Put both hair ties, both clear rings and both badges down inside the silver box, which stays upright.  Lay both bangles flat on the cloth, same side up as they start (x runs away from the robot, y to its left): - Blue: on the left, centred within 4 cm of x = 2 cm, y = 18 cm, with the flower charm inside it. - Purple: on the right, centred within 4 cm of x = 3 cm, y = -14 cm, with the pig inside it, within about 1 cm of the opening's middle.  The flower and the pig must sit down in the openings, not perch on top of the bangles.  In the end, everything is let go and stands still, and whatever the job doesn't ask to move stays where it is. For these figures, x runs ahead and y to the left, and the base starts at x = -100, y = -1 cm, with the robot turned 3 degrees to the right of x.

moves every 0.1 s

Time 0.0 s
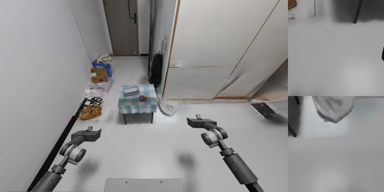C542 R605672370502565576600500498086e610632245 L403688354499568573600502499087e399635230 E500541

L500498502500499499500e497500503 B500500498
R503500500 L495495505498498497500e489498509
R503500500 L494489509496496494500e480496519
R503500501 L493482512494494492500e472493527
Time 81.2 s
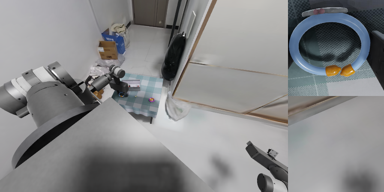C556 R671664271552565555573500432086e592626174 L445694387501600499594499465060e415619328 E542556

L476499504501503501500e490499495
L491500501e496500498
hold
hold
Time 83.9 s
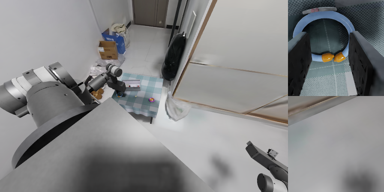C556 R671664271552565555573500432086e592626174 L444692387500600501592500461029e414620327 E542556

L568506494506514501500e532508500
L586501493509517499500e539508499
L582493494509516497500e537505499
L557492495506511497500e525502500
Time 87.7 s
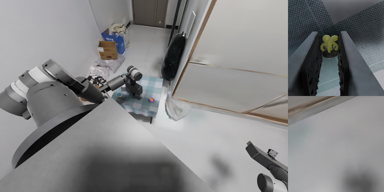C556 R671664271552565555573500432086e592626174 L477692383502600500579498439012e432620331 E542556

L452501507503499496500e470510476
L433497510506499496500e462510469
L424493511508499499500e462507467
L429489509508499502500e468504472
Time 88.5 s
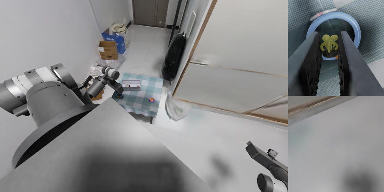C556 R671664271552565555573500432086e592626174 L440688388504599513580505440012e415623317 E542556

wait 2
L500503498492500502500
L500506496485500504500
L501506500491500502500
L501507502
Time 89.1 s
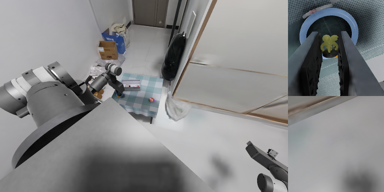C556 R671664271552565555573500432086e592626174 L441690387501600500580499440012e417621325 E542556

L500508500
L500507500
L500507500
L500505500
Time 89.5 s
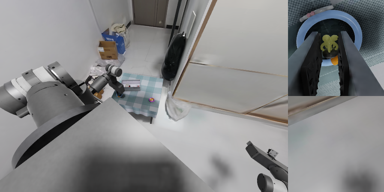C556 R671664271552565555573500432086e592626174 L440693388501600500580499440012e417621325 E542556

L500504500
L500504500
L500502500500500500514
L500500499500500500512
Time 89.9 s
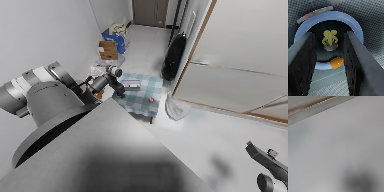C556 R671664271552565555573500432086e592626174 L441694388501600500580499440023e417621324 E542556

L500499500
hold
L500495500
L500491499
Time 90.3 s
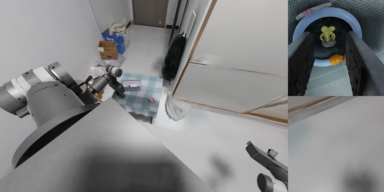C556 R671664271552565555573500432086e592626174 L441693387501600499579499439024e417621324 E542556

L500490500500500500536
L500490500500500500536
L500494500500500500513
hold
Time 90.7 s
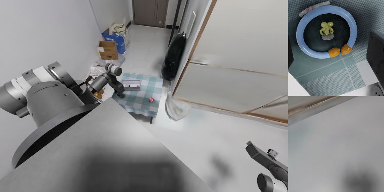C556 R671664271552565555573500432086e592626174 L441690387501600499579499439060e418621325 E542556

hold
hold
L505491508503497499500e504500501
L517467525509489497500e515501504
L525440539515481494500e527500508
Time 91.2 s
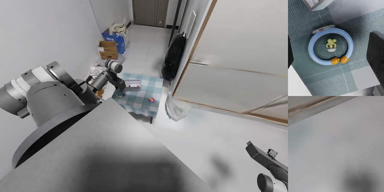C556 R671664271552565555573500432086e592626174 L445680394503600509586502449060e421621326 E542556

L525426542518476491500e532498509
L517432532515476490500e530497508
L508455518509484493500e520497506
L503482507504494497500e508499502
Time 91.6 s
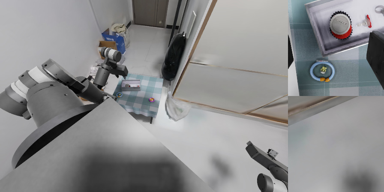C556 R671664271552565555573500432086e592626174 L451656406509595529597498476060e432620329 E542556

L501497501
hold
hold
hold
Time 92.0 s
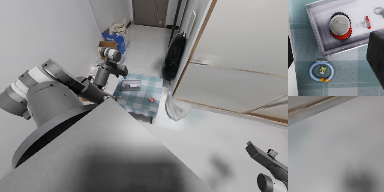C556 R671664271552565555573500432086e592626174 L451656406509595530597498476060e432620329 E542556

hold
hold
hold
hold
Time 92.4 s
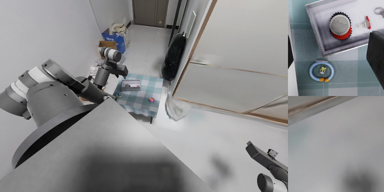C556 R671664271552565555573500432086e592626174 L451656406509595530597498476060e432620329 E542556

hold
hold
hold
hold
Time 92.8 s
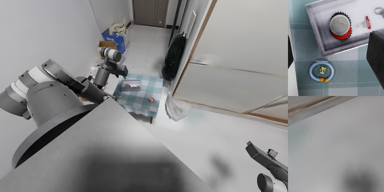C556 R671664271552565555573500432086e592626174 L451656406509595530597498476060e432620329 E542556

hold
hold
hold
hold
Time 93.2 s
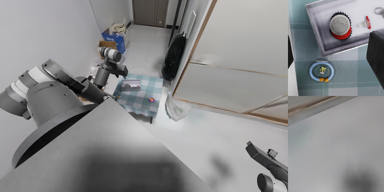C556 R671664271552565555573500432086e592626174 L451656406509595530597498476060e432620329 E542556

done
